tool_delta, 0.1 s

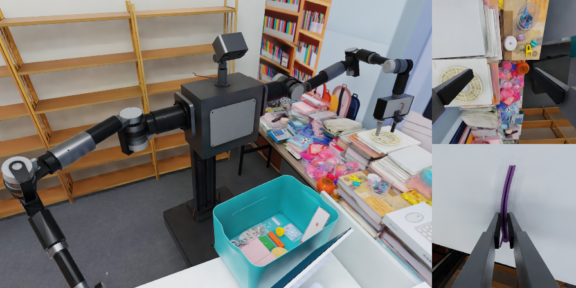R -236 957 350, 16 98 8, -84 18 -51, 8. L 768 618 1005, 3 100 -9, -95 0 -33, 82. Base. Camera 997, 0 56 83, 100 0 0

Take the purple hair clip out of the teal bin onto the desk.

R498503516500500500492 L500500500500500500501 B500500500
